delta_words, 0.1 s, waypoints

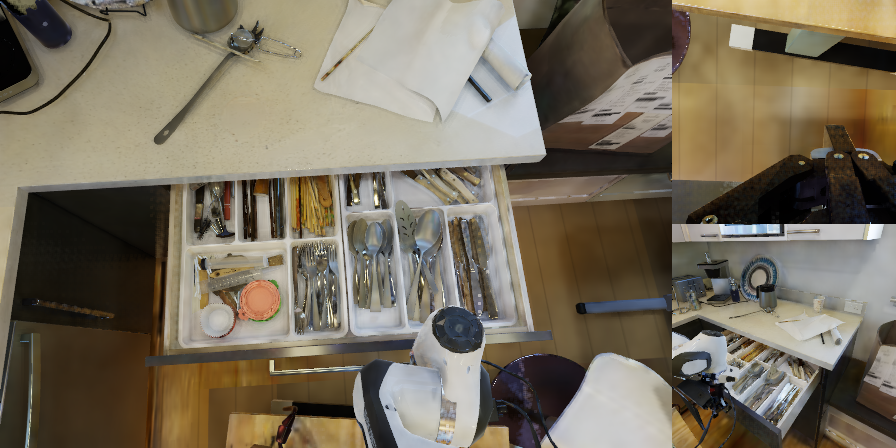R 169 937 -52, 2 97 -25, -100 0 -8, 0. Camera 858, 0 96 28, 100 0 0

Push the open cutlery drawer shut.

R right 2 down 2 tipaway 0
